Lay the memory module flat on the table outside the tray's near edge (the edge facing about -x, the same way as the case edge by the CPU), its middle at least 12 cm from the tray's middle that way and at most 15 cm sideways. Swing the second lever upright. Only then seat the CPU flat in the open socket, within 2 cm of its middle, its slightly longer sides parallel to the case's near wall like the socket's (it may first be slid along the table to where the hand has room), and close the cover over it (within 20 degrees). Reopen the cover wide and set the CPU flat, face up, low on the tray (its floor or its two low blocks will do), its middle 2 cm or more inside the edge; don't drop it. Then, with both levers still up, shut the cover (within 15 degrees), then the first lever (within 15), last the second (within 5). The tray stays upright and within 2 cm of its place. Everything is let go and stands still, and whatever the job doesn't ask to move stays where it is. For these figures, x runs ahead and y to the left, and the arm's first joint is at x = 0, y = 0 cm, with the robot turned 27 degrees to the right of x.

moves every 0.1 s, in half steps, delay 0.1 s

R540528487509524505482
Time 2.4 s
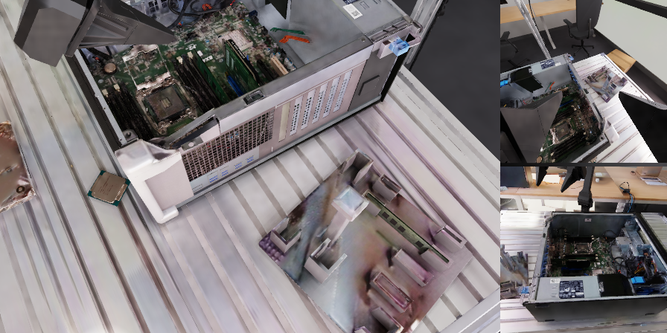C563 R485558317577564506507500400086

R582554472518548509483
R600568466523560512479
R599566467522558509490
R599566467522558509474
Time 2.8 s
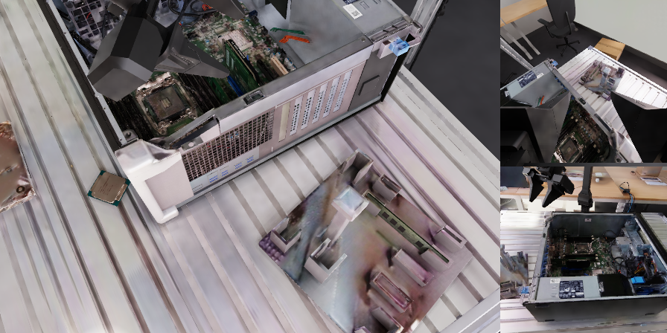C563 R503571312571570488471512405043

R599566467522558509492
R597568468521560511474
R596570470521560511492
R584574480518548509482
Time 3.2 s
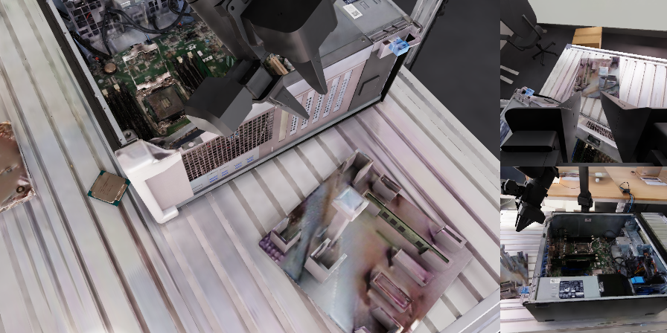C563 R523586305556578472434521428010

R572578487512534506500
R558584496507516504494
R550582503504506500507
R543582508
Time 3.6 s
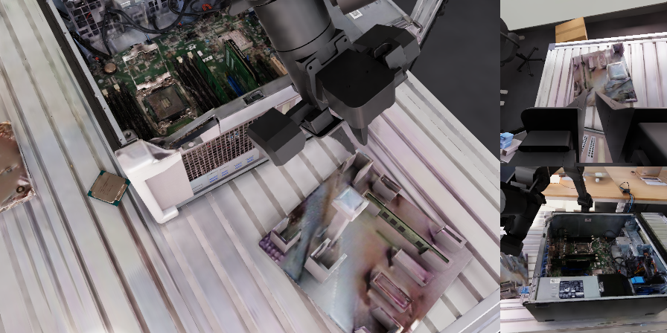C563 R534600304549581468423523440012

R538584513
R521550508
R507516504
hold
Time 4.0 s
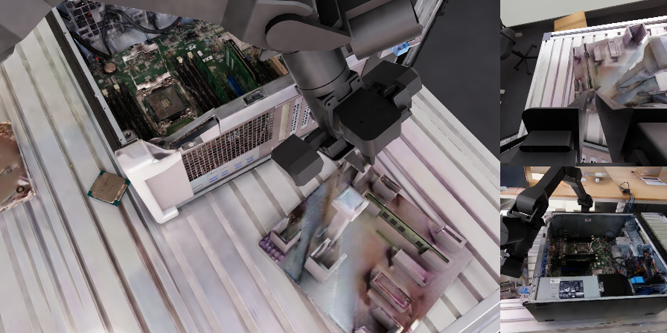C563 R539614306549582469423523440011

hold
hold
hold
R509520496501500498500
R518542487502502496500
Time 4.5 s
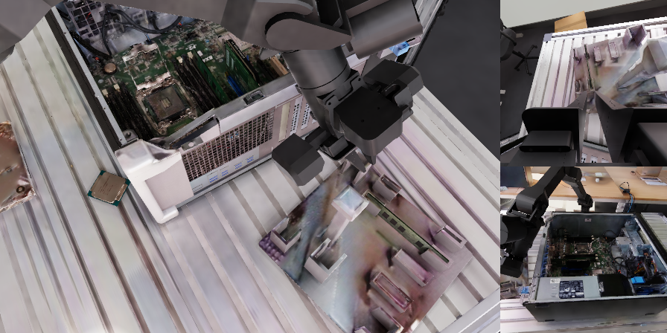C563 R540614305550581469423524441011

R522552484499504497500
R520552488
R517540493
R515534492
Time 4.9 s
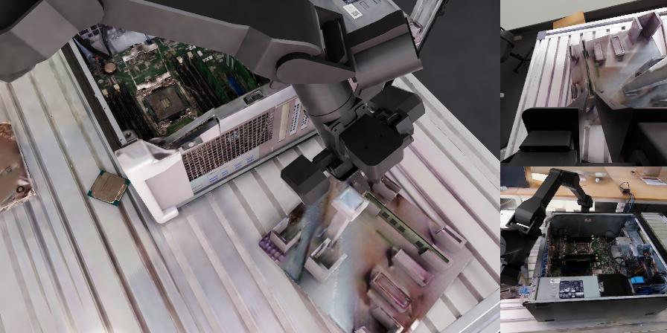C563 R544624303550580467422525442011

R512526495
R506524496
R503514499
R499506502
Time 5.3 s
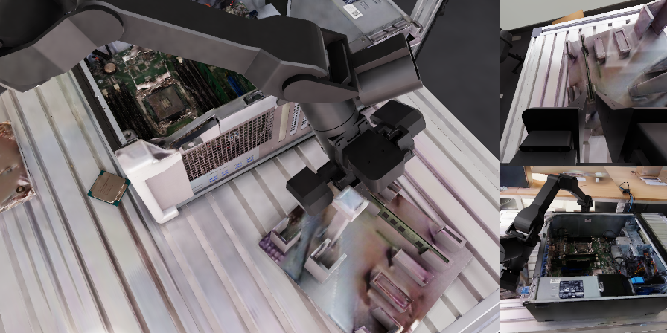C563 R545628301550580467422525442011

R500502500498500499495
R499504502497500501495
R498504499499500502495
hold
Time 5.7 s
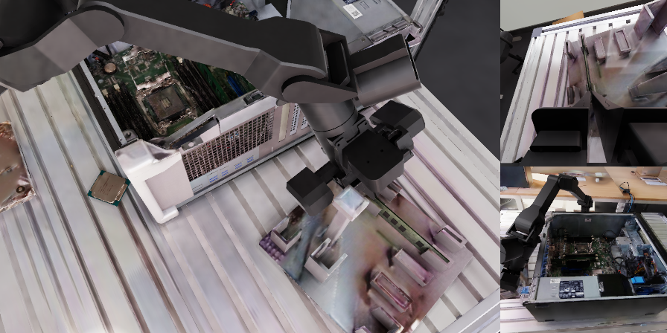C563 R545628302550580467422524442001

hold
hold
hold
R497488501500500500506
R497474501
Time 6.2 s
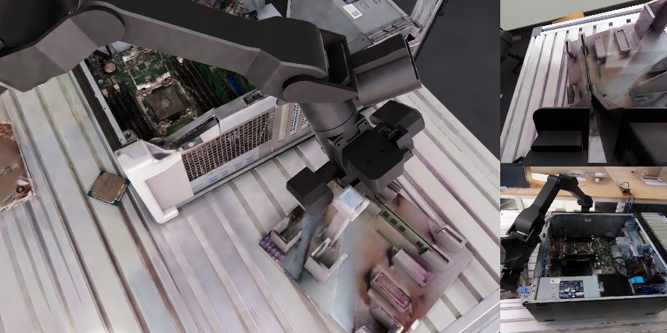C563 R545628302550580467422524442001

R496468500
R497466501
R497466501
R496466500
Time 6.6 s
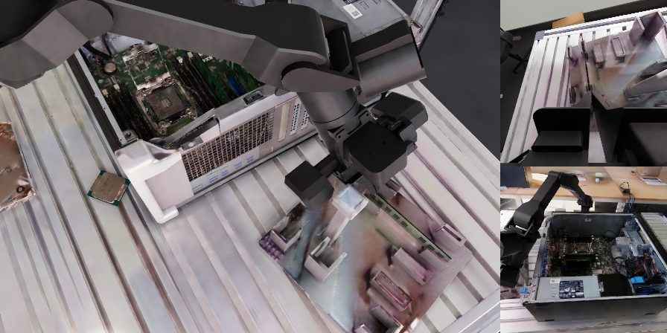C563 R544623302549580467422524442000

R498476499
R500490500
R501496498
hold
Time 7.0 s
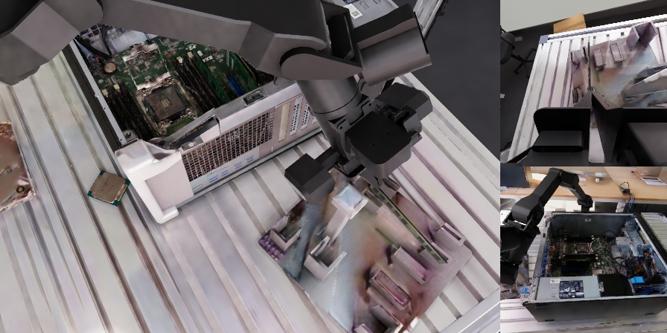C563 R544620302550580467422524442000

hold
hold
R492472507502500496500
R483448512504500496500
R482432509505500494500
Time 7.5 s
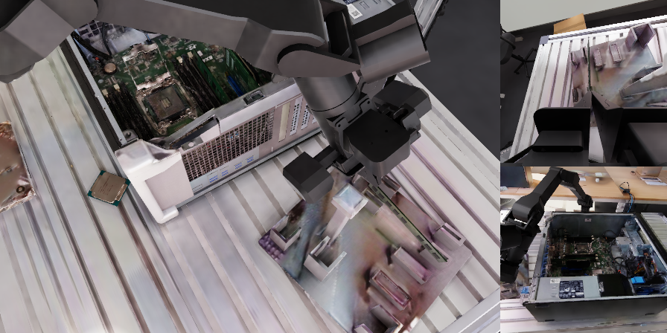C563 R543615303551580468423526442000

R484432505505498494500
R493426479504490496500
R500420455504484496500
R493426434505482494500
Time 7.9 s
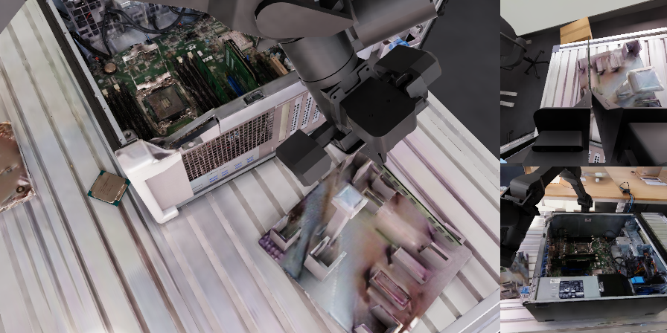C563 R541600299555579474427531439000

R479438427505484494500
R456464426506490492500
R441480426507498490500
R433496428509500491500
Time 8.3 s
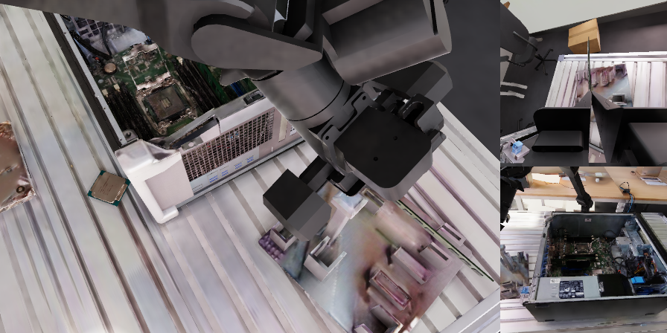C563 R534591284561577481433538436000

R431504432509498491500
R435528438505500494500
R439552444
R444570456
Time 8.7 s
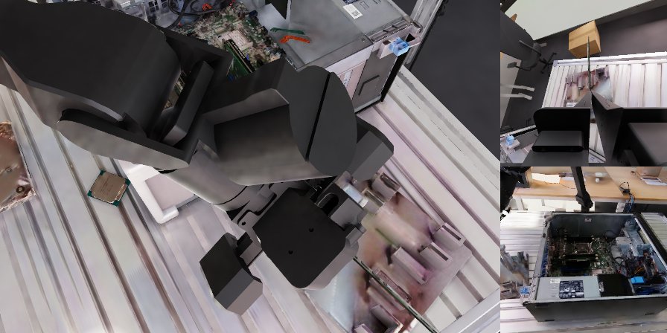C563 R520596271564575484434544439000

R449576459
R458578468
R463582472
R477582484
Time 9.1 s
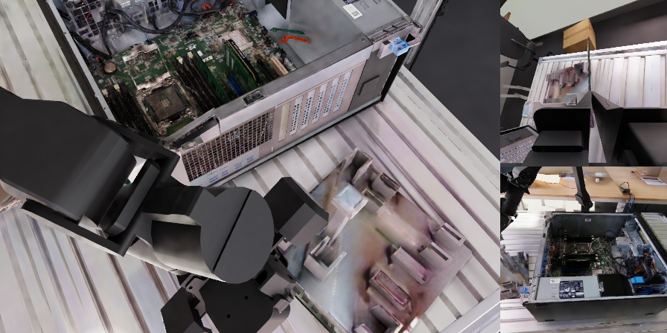C563 R511611264565575484434544439000

R488582489
R496572496
R498560499
R494538495
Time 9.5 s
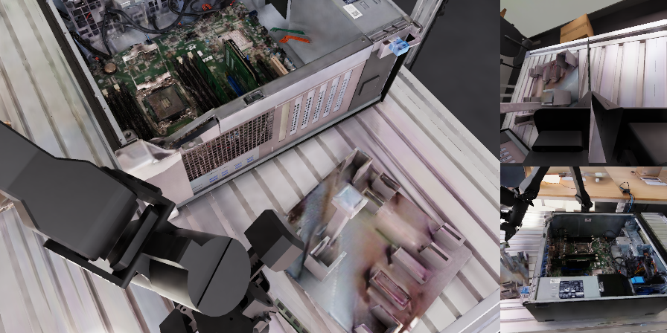C563 R510625263565575484435544438000

R488526489
R484516483
R480514481
R480516481
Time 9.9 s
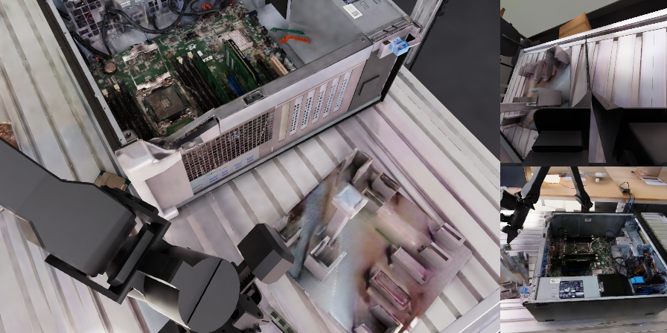C563 R507630260565574484435544439000

R481520484
R486514488499500502522
R490506493499498502522
R496502498499498502513
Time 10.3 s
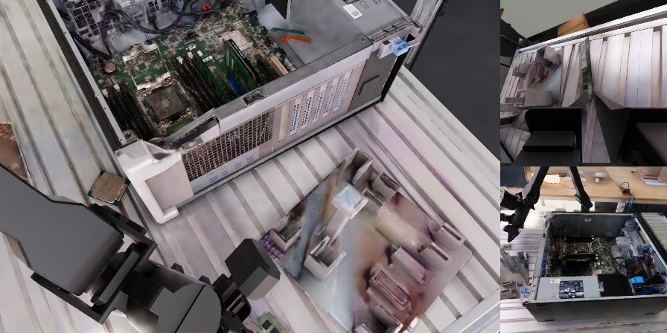C563 R504632257565575484435544438025

hold
hold
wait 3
R490470497
R483442494
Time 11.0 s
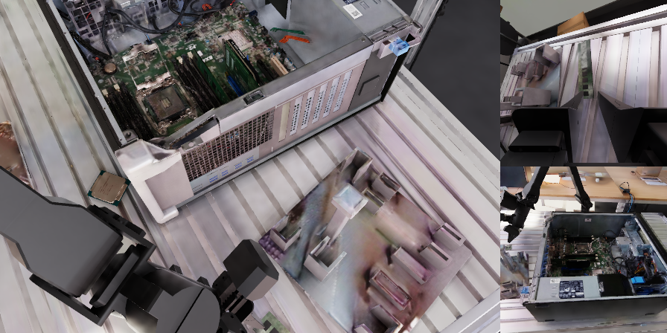C563 R503631257564575485435543438021

R486408515506502514500
R492392543514500530500
R497378563520500541500
R499380569519500546500
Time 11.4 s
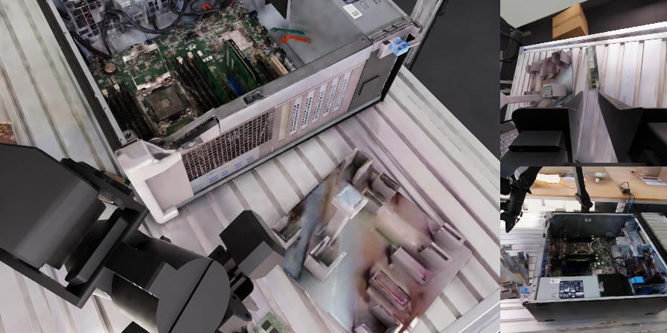C563 R502610263551586491428536441021

R495386580519502547500
R489394593520502548500
R475424611513502531500
R466450624506502514500
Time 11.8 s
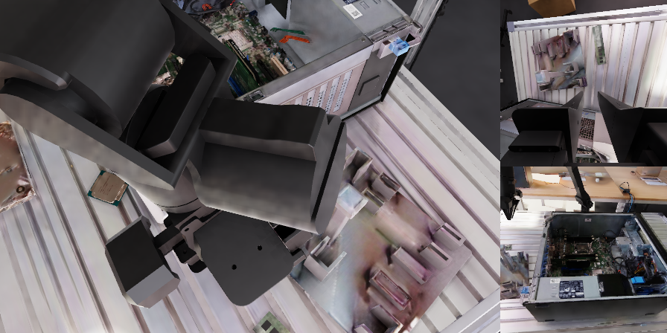C563 R499588282523597502419520445021

R465476632503502508500
R459484634503502508500
R455490634503502508500
R455490634504502506500
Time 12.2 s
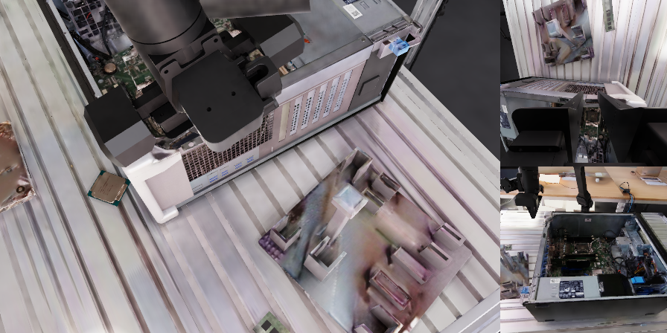C563 R492585309518598503417517446021

R457500630503502508500
R457514630502502510500
R462550606497502519500
R468576585495500524500
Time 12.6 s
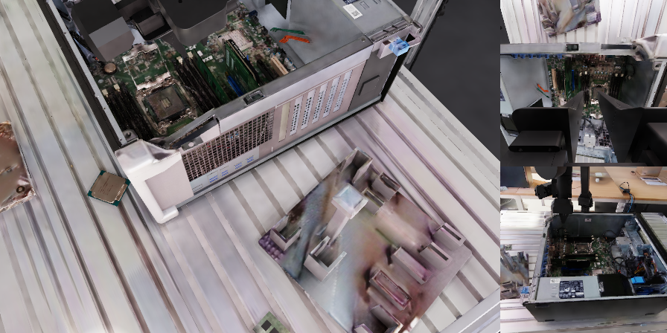C563 R483588335510599503416511447021

R480598553495500522500
R486602536496500516500
R493602514498502508500
R497596505
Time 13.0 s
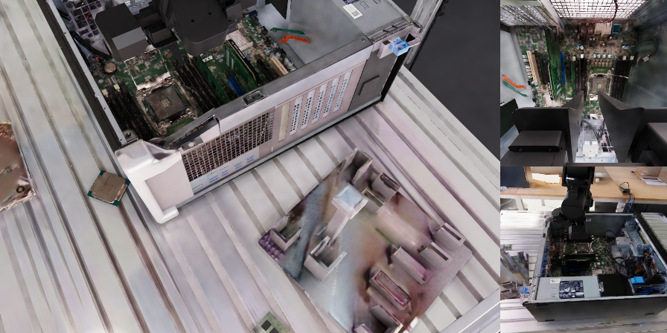C563 R480608342498600500415498447021

R500556500
R500516500
hold
hold
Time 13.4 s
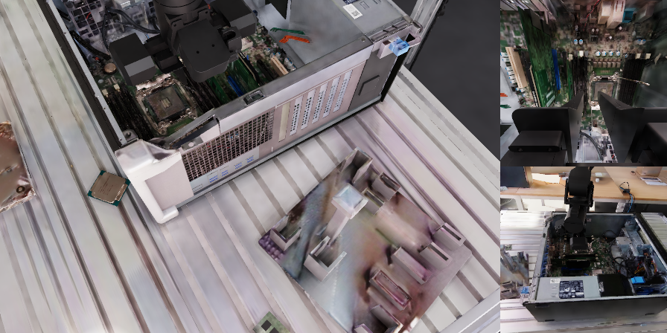C563 R480615342498600500415498447021

hold
hold
R504524502
R506550501
R503550499
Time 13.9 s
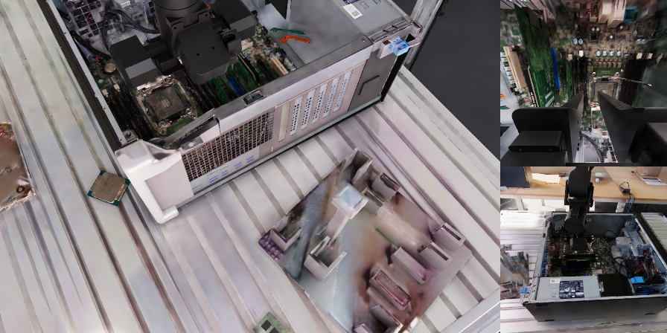C563 R480619342498600500415499447021

R500536500
R502516501500500500495
R502506501500500500495
R500500500500500500495
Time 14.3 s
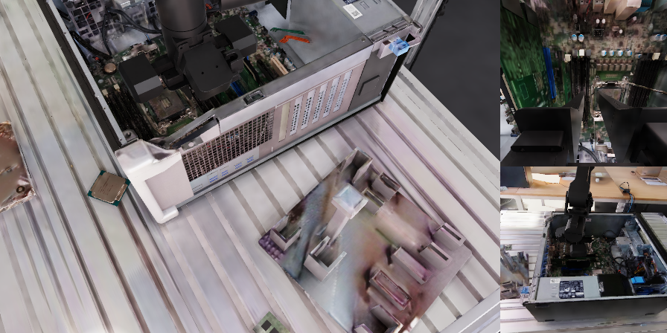C563 R480624342498600500415498447013

R500500500500500500495
R500500500500500500495
R500500500500500500495
R500500500500500500495
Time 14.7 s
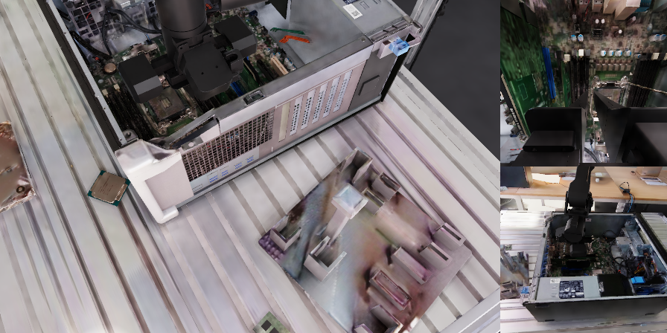C563 R480624342498600500415498448003

hold
hold
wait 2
R497484510
R490468520
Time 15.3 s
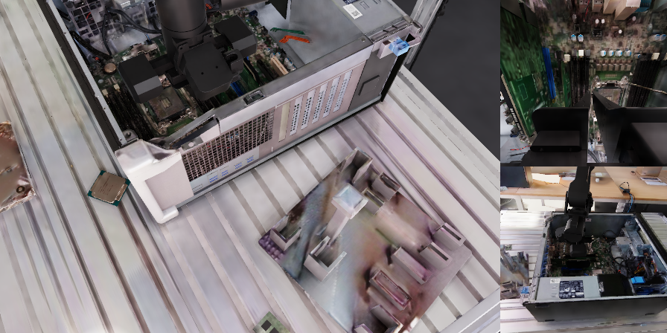C563 R480623342498600500415498448001

R487462529
R485468530
R481474533
R479476537
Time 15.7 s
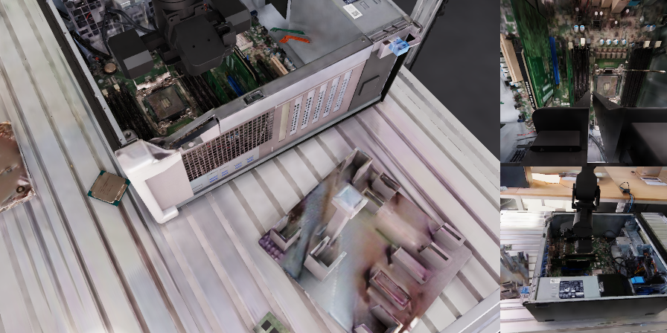C563 R477616348498600500415498448001

R477482540
R477488540
R475494541
R475500541
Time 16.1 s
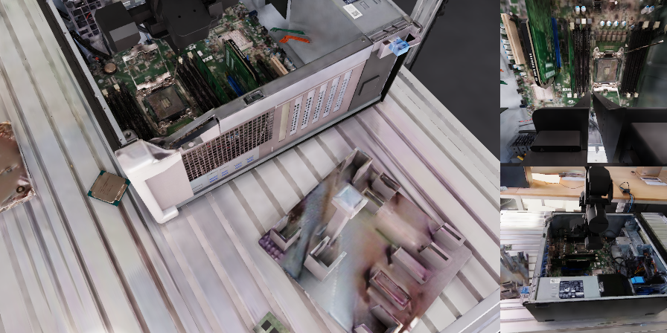C563 R473613356499600500415499448001

R483502525500500500513
R494500508500500500513
R501500498500500500508
hold
